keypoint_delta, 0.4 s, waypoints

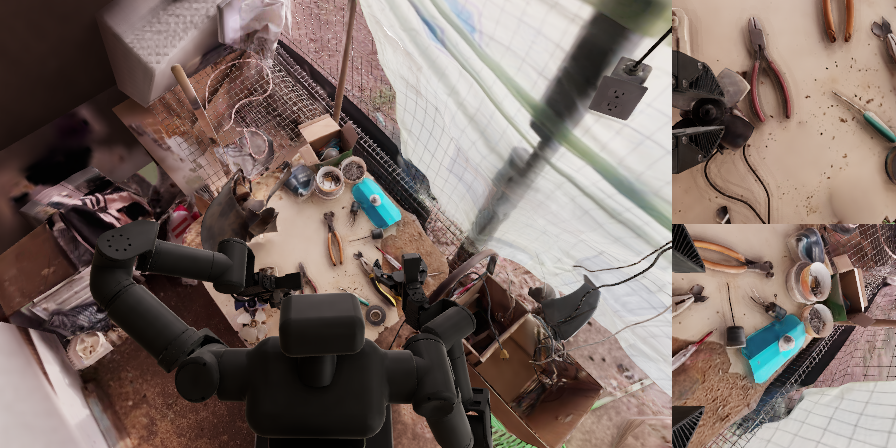R 197 1163 404, -12 60 79, 99 3 13, 108. L -144 1264 303, 31 95 9, 11 5 -99, 29. Camera 1354, 1 91 40, 100 -1 0

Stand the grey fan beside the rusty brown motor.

L498510505504498482500500511
